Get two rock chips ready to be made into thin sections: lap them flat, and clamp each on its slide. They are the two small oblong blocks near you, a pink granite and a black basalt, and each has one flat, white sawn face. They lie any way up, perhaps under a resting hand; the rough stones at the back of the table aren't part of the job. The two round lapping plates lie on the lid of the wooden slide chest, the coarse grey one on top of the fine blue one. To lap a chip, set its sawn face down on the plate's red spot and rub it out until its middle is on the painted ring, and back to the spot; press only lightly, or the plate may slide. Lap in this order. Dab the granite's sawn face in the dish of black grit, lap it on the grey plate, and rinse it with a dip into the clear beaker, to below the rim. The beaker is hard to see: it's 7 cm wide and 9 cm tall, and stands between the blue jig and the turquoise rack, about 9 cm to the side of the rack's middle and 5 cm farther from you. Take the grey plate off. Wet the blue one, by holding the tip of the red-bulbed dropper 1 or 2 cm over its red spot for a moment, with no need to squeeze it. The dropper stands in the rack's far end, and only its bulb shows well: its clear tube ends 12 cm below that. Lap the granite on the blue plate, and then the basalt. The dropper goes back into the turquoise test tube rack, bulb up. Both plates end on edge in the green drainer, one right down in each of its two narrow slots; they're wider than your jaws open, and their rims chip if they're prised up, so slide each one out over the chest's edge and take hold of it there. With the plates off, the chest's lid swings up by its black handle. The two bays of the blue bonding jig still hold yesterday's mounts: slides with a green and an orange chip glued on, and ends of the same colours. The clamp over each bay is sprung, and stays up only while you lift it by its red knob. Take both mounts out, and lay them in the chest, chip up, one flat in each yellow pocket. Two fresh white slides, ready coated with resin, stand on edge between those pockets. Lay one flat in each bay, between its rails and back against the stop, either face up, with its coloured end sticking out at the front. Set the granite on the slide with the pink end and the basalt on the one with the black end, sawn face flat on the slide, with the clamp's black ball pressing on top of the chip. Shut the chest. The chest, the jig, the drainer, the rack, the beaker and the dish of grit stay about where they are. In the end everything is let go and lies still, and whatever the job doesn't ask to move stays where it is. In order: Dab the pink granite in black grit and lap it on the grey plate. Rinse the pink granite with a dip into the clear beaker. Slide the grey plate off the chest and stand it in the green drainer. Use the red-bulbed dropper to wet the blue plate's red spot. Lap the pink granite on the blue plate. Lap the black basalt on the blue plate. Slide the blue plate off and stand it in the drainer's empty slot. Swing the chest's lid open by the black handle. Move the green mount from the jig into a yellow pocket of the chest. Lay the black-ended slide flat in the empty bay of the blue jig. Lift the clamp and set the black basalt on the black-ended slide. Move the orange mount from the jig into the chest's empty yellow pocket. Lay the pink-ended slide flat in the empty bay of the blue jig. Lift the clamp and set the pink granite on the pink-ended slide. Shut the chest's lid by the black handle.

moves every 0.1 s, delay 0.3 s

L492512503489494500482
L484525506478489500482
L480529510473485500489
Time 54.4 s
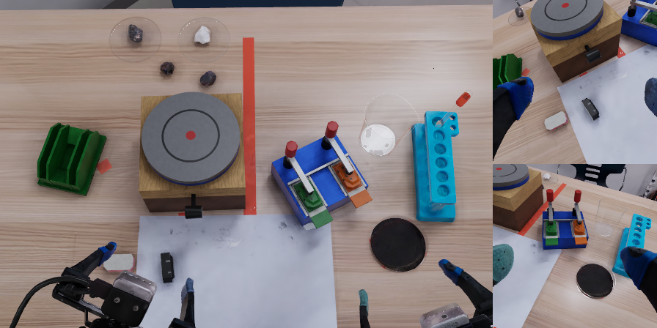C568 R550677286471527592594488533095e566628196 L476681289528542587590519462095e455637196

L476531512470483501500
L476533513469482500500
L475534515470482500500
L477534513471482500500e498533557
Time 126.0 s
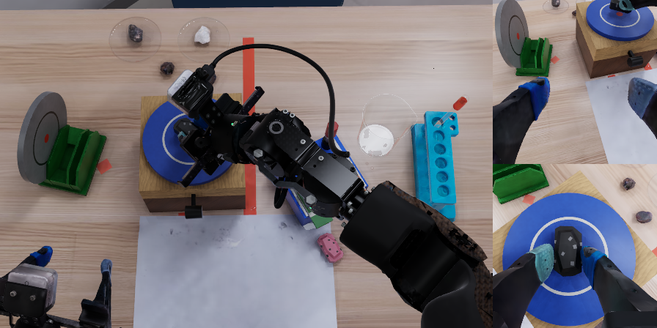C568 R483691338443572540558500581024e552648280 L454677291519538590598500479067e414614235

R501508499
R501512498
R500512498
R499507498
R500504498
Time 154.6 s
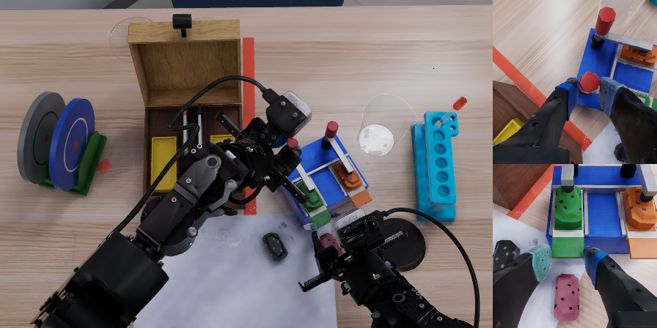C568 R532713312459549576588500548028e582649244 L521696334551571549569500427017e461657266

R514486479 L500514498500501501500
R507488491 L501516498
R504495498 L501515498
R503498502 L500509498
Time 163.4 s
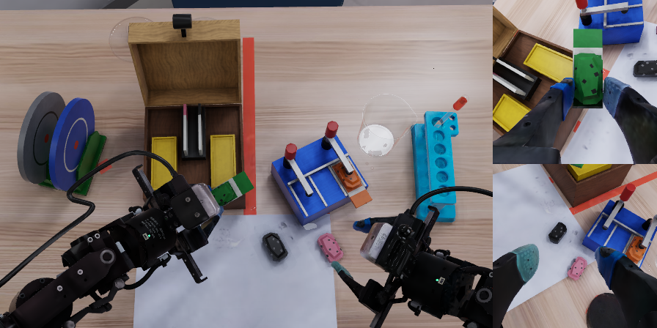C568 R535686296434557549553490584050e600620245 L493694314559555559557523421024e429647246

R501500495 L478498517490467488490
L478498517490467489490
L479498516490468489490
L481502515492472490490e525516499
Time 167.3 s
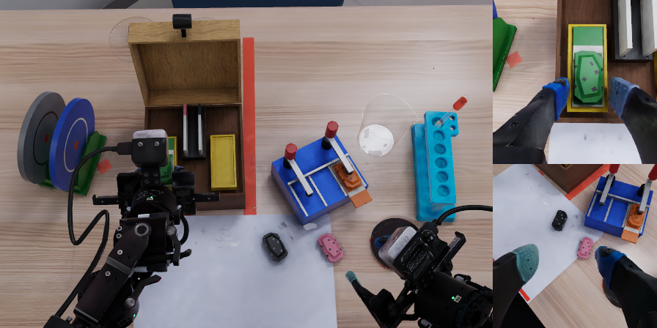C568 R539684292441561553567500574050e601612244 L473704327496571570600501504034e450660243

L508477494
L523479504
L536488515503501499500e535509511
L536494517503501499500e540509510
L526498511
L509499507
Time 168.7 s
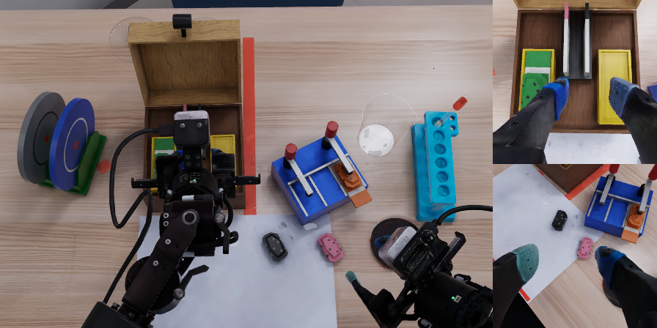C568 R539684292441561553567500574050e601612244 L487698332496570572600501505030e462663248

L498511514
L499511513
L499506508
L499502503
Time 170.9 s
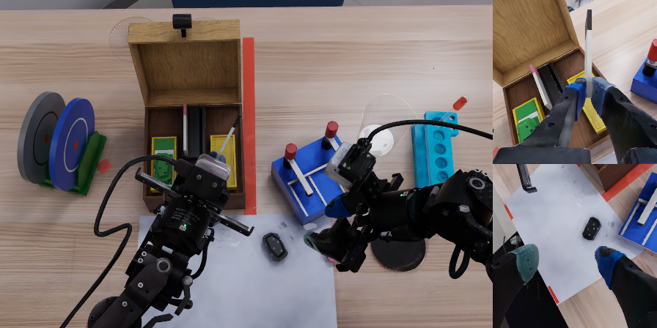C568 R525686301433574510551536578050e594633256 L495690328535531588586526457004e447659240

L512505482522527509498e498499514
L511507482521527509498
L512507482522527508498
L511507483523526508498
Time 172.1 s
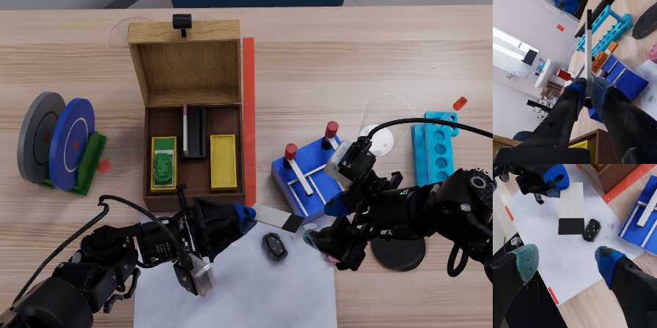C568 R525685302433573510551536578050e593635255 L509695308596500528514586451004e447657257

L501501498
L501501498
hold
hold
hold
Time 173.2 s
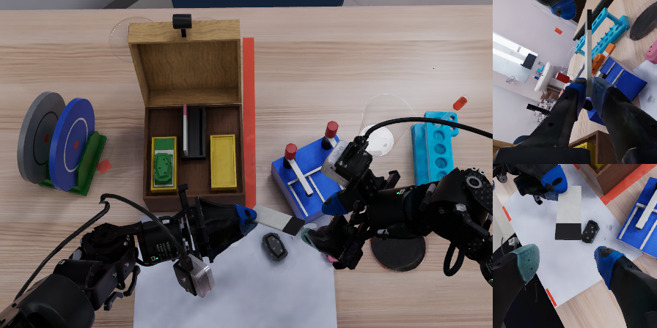C568 R523687303433574511551535579048e592636256 L509695307597500526513587452004e447657258

R491510500499501500494
R495507500499500500494
R498503500500500500494
R501501500500500499494
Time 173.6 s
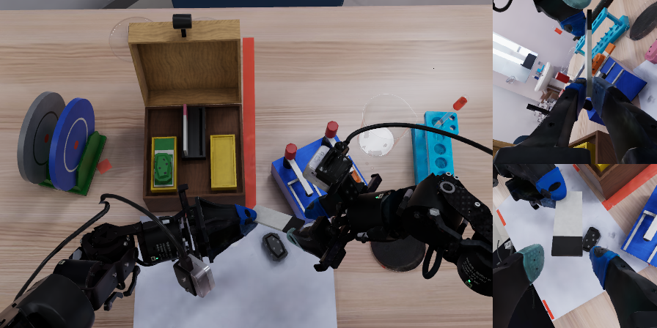C568 R519692303433574511551534579040e589640257 L509695307597500526513587452004e447657258

R499500500500500500494
R499500500500500500494
R499500499500500500494
R500500499500500500494
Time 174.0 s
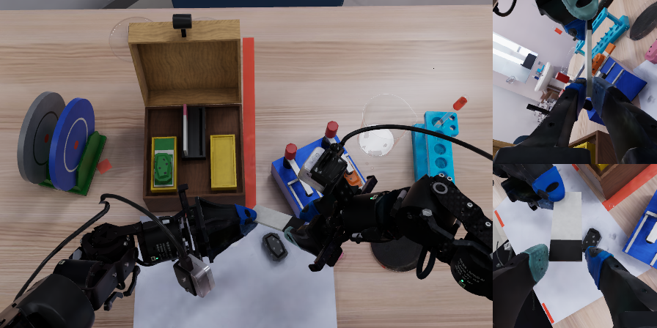C568 R519693303433574511551535578032e588641258 L509695307597500526513587452004e447657258

R501500500500500500494
R500500500500500500495
R500500500500500500473 L500500500500500500532
L500500500500500500532
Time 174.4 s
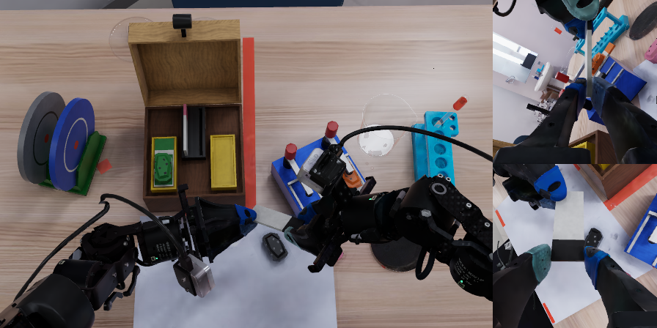C568 R518693303433574511551535578028e588641258 L509695307597500526513587452004e447657258

L500500500500499500523
L500500500500499500505
hold
hold
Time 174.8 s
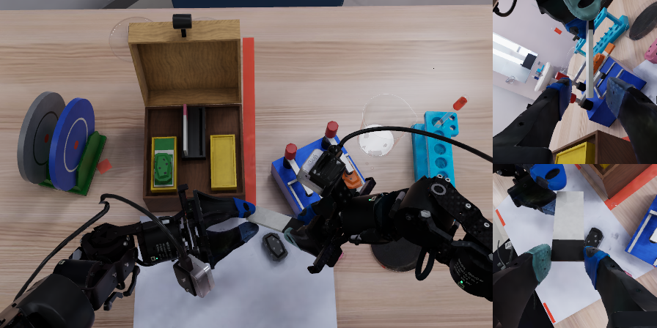C568 R518693303433574510551535578028e588641258 L509695307597500526513587452032e447657258

hold
L485500499496498500500
L470500498492497501500
R513498499508507498490 L481503509479493503500
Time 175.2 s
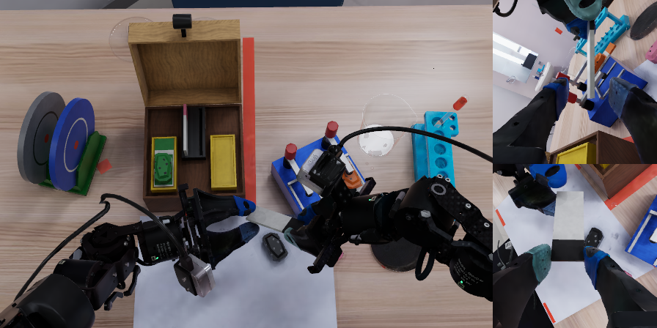C568 R518693303433574510551535578028e588641258 L509695307597500526513587452034e446656258

R525496499517514496490 L502502522469490504500
R533506492521518493490 L519496528467489503500
R530514490524519494490 L519495530467488504500
R526526488523519494490 L518494532468488504500
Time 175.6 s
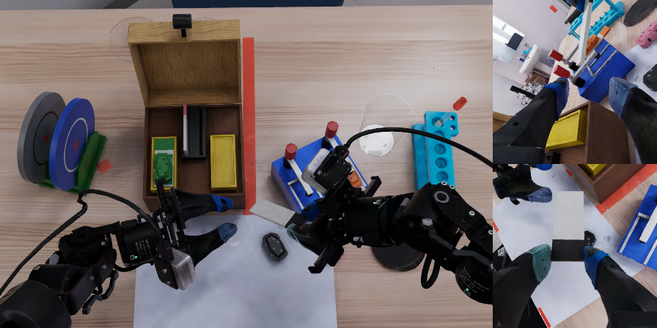C568 R521692304436573522557527577028e590639255 L503697310594510533514575436034e442655256

R523535489522520493490 L519494531467489503500
R516537492517517495490 L517495529469489503500
R511535494513513496490 L515495528472490503500
R506526501507507497490 L511496521479492502500
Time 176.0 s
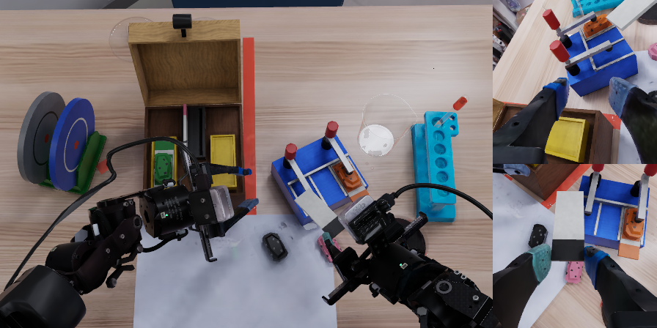C568 R533696305451564559576498565028e595635244 L508698319587531538523542412034e443655257

R500521503 L507497516485494501500e509493519
R498510503e492508497 L502500508492497501500e500493513
R498502502e495504497 L498502503
R500499502 L497503501
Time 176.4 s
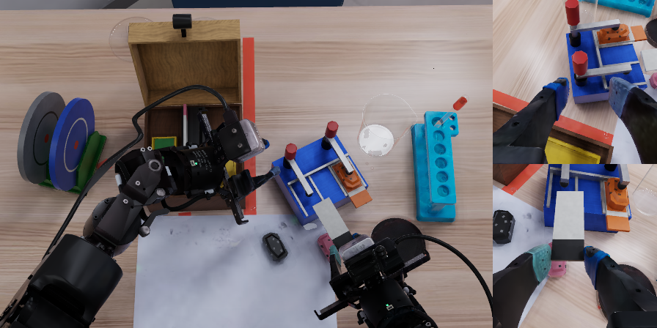C568 R538709304468552579587482547028e587645238 L515696330580549533536503407034e452656265

L498503500
L499502500
hold
hold
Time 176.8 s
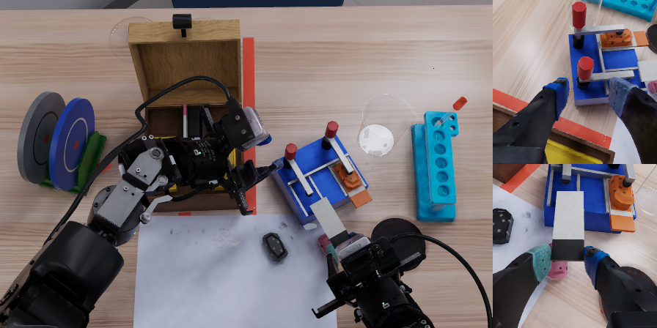C568 R537710305468552579586482547028e585647238 L515696331580551532537500407034e452654268

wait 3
R499504501
R499507501500499501490
R499508502
R500506504
R497503506
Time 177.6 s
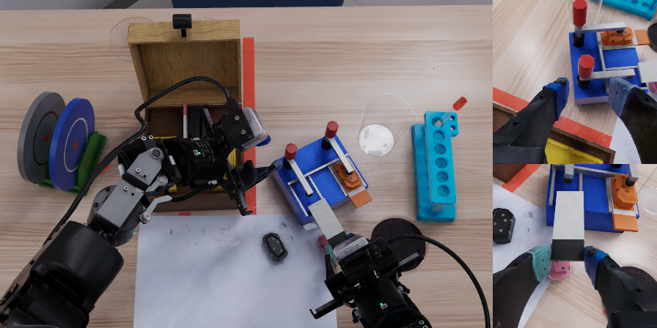C568 R537711304467552579586483547028e585647238 L515696331579552532538500407034e452654268

R496502507
R494501509499500501490
R492501510498500503490
R493502511497500507490
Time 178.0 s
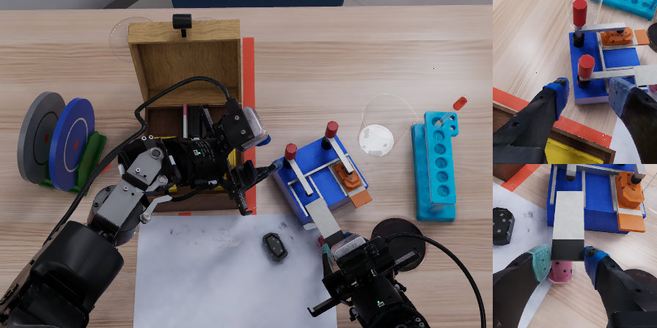C568 R536713306467551579586483547028e583649238 L515696331579552532538500407034e452654268

R493502511496500511490
R494502510497500510490
R495502510498500508490
R496502509499500505490
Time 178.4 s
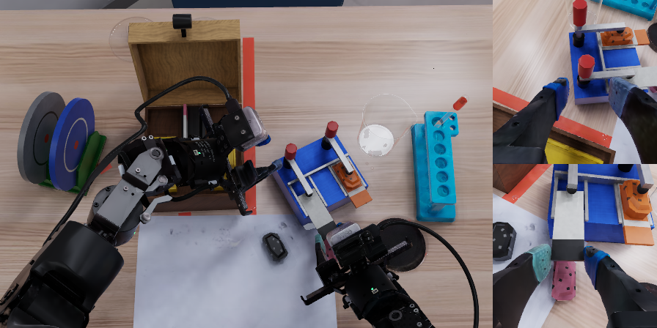C568 R533713309464551578587490547028e581650240 L515696331579552532538500407034e452654268

R496502507
R498502504
R499502501
hold
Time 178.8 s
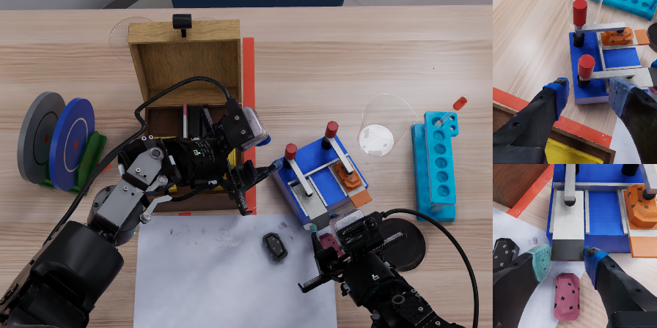C568 R531714313459549577588499548028e580652242 L515696331579552532538500407034e452654268

hold
R500501500499499500530 L508506503
R501501500499499499530 L515512506
R505495489499500499525 L518511505
R510489478499501499507 L515508505
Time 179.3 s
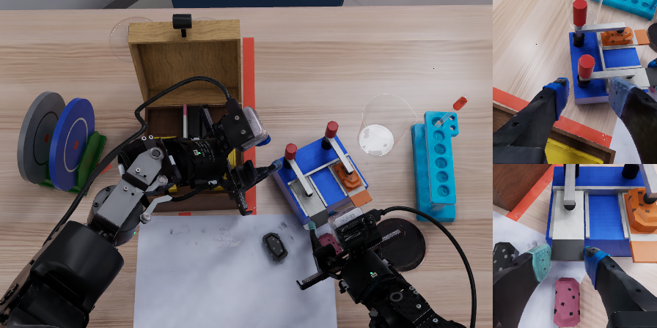C568 R531714313459549577588500548030e579652242 L515697332579552532538500407034e453654268

R498495461495500498500 L507504503e502493510
R483502453493500496500 L503501501e496493508
R468505463491499497500
R462506475491499498500
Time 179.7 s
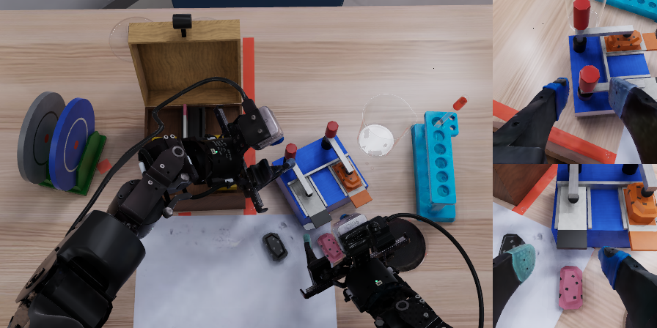C568 R532712308460551576588499547056e582650240 L521701334579552532538499408034e458653272

R469503495495500498500
R477503505496500498500
R490501507e490507500
R497499504e495503497 Le496496504
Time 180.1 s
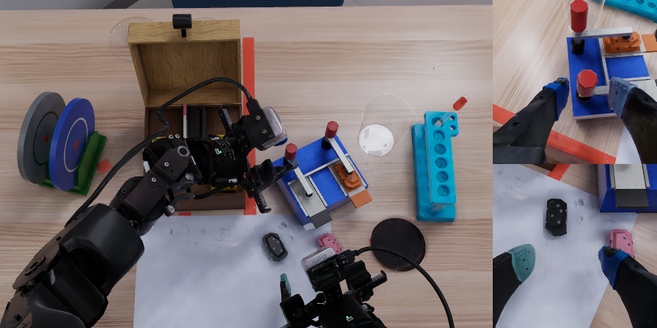C568 R522715295463563569588500547056e580651236 L521701334579552532537500407034e457652273

R502500500 Le497496504
hold
hold
hold
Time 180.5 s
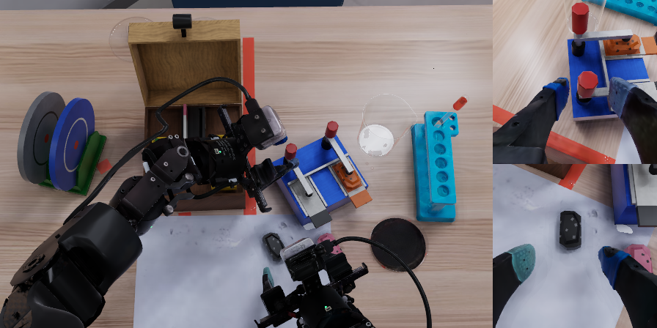C568 R518715298464564568588500547056e576654237 L521701334579551532538499407034e457651274

hold
hold
hold
hold
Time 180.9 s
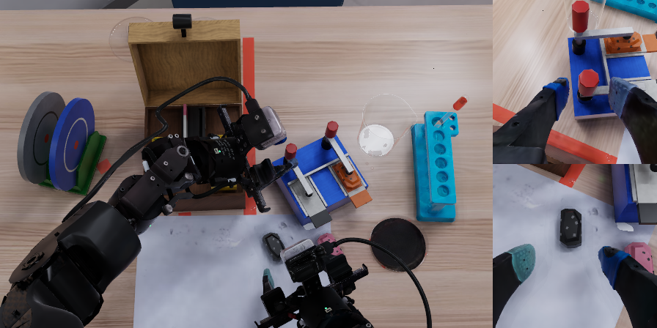C568 R518715297464565567588500547056e576654237 L521701334579552532538500407034e456651274

hold
hold
R496506508501500501495 L500499500501500500495
R492512516501499501495 L500499499500500500495
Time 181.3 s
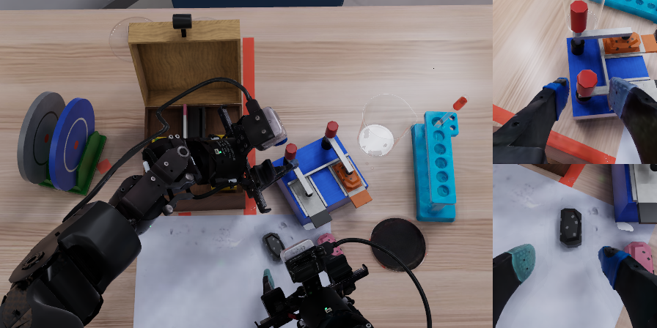C568 R518716297464565567588500547056e575654237 L521701334579552532537500407034e456651274

R492513517500500500490 L500500498500501500490
R495510517501500500490 L502500498500501499490
R495509512500500500490 L501500499500500500490
R496508511500500500490 L501500498500500500490e496496504
R496504507500500500490 L501501498500501500491e497496504
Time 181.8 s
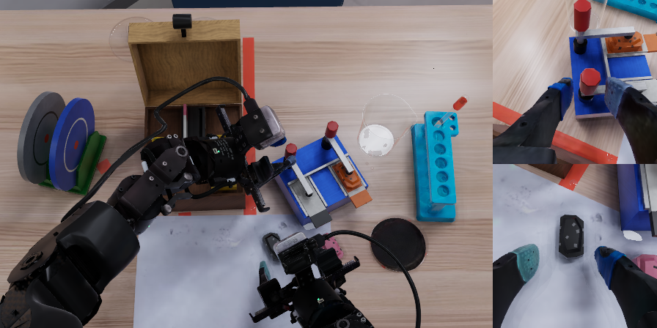C568 R515720301463564567588500548048e572656239 L521701334579552533538500408025e456651274

R498501504500500500490 L501500499500502501494
R499500502500500500490 L501499499500501500495
R499500502500501500490 L501500499500500500495
R499500501500501500490 L500501499500500500505
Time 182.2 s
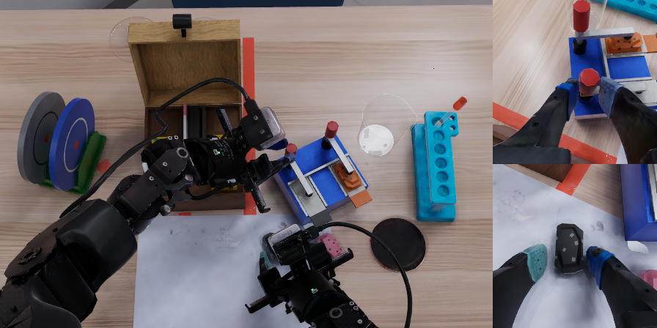C568 R514722304463564567588500548033e569658242 L521701334579552533538500408017e455650275

R499499501500500501490
R500500501500500500495
R501500501501500500495
R501500501501500500495
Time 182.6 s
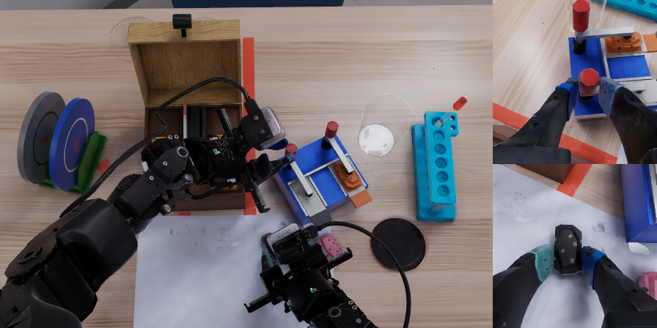C568 R514722304463564567588500548024e569658242 L521701334579552533538500407017e455650275

R500500500500500500505
hold
hold
R502483500500500500490 L500492500
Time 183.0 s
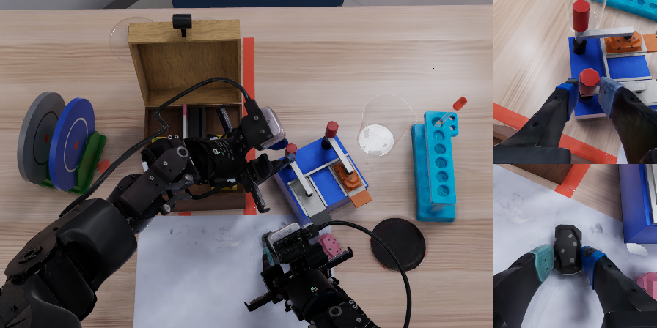C568 R514722305463564567588500548024e569658242 L521701334579552533538500407017e455650275

R504465500 L500485499
R513450505 L500482500
R521446508500500500490 L500483500
R537468518 L500490500
R544491522 L500495500
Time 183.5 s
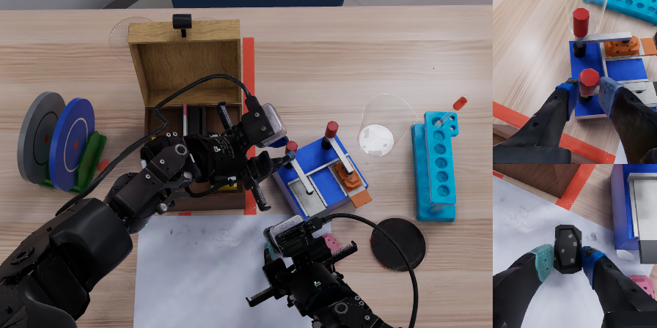C568 R515714305463565567588500548024e574655242 L521698334579552533538501408017e453650275

R532512525e502498504 L500498500e496494505
R511517527e487511509 L500498499e496494505
R491512524 L500498499
R490506523
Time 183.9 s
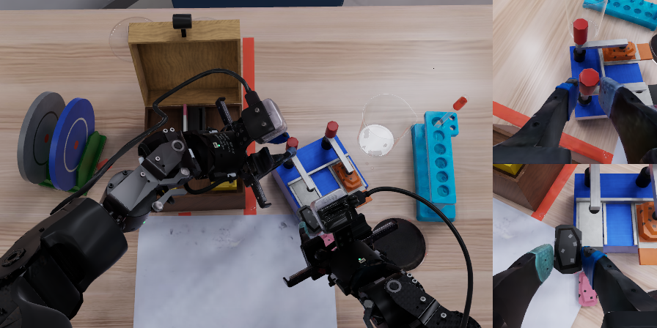C568 R528705311463565566588500548024e583649243 L521695334579552533539501408017e452649275

R493502514
R497501504
R499501499
hold
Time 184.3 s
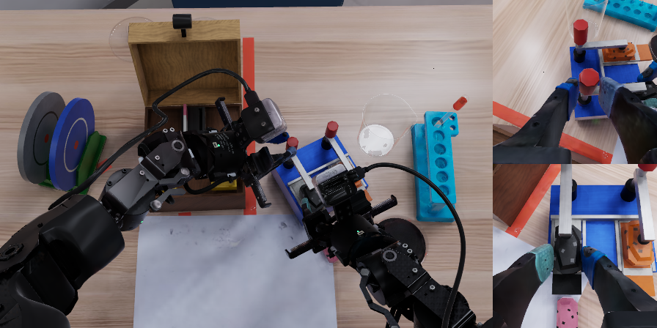C568 R528709320464565568588500547024e578653246 L521695334579552533539501408017e451648276

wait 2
R498503500 L500504499
R498506502 L501508498499501500500
R499505502 L502510497
R500501502 L501510497
L501506498
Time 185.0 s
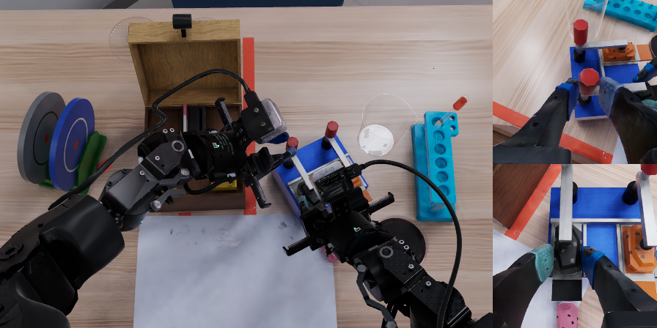C568 R527710321464565567588500547024e577653247 L521696334579552533538501408017e451648276

L501503498
L501501498
hold
hold
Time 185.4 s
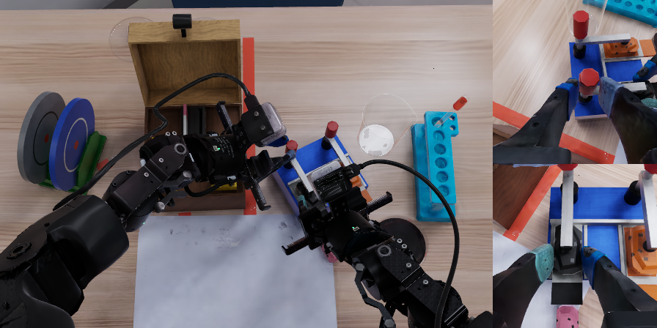C568 R527710321464565567588500547024e577654248 L521698334579552533538500408017e453648276

hold
L501501499
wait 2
R500500500500499500523 L501500499500500500522
R500500500500499500523 L501500499500500500522
R500500500500500500517 L500500501500499500515
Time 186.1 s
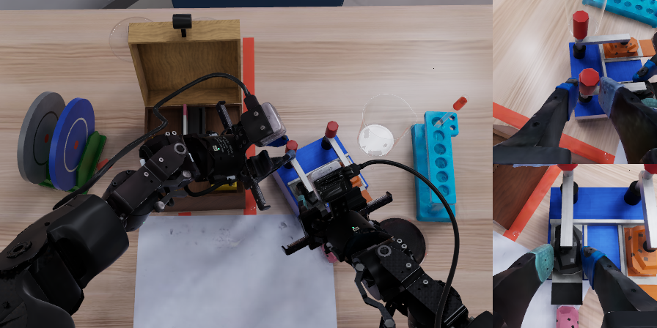C568 R527710321464565567588500547024e577654248 L521698334579552533538500407017e453648276

L499500502
L499500502
hold
hold
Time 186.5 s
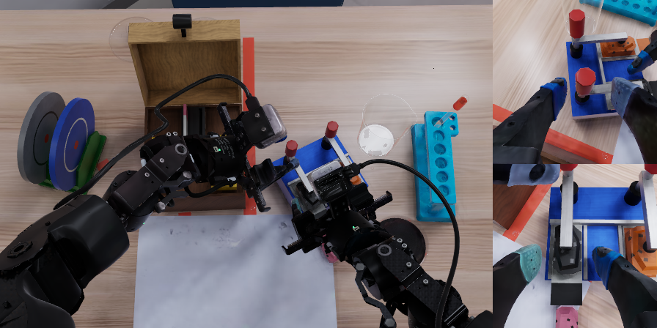C568 R527710321464565567588500548046e577653248 L521698333579552532537500407038e452648276

R506490488 L495486499
R514479478 L490472498
R530473480503500502500 L509472510501495499500
R541471490507500504500 L531482521502492499500
R548492496509501504500 L537500516501493498500
R548514497509501504500 L524516513501493500500
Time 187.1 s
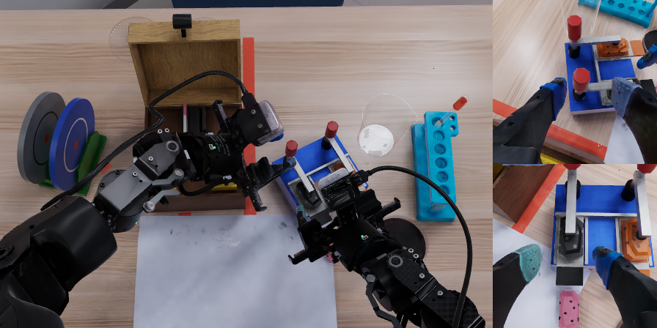C568 R530705317463564567587500549046e582650244 L520694333578553533539499408038e450648275

R534531499505502502500 L512522513500494502500
R520534502503502500500 L513517510
R501524509 L512510509
R495516513 L509507510
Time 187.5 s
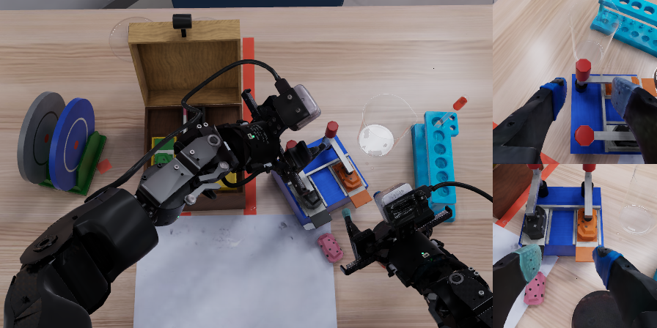C568 R546703315459552575588500548046e589643240 L532694339576551541548500412038e460649278

R495508516 L503504507
R495506513 L500501503
R497504507 L498499502
R499501503 L498499502
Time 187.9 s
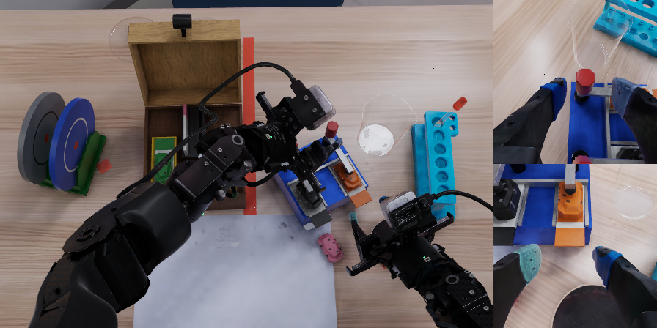C568 R547712318459551576588500547046e584648242 L537699341575552542549499413038e470648280

L498499502
L498499502
L498499502
L499499502
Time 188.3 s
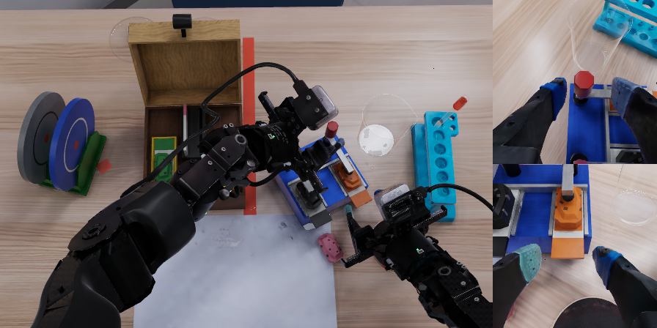C568 R546714321460550576588499547046e582650244 L537699341575552541549499413038e471647280

hold
hold
hold
hold
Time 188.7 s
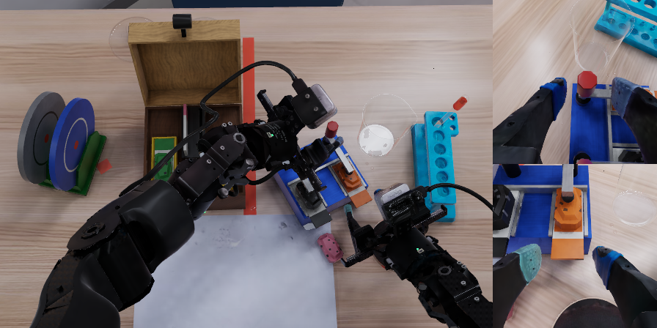C568 R546713321459550576588499547046e582650244 L536699342575552542549500413038e470647280

R500500499500500501460 L499500500500500500473
R501499499500500501460 L498500500500500500473
R501499499500500500468 L499500500500500500483
R501500500500500500473 L499500500500500500495
R500499500500500500473 L498495500500500500495
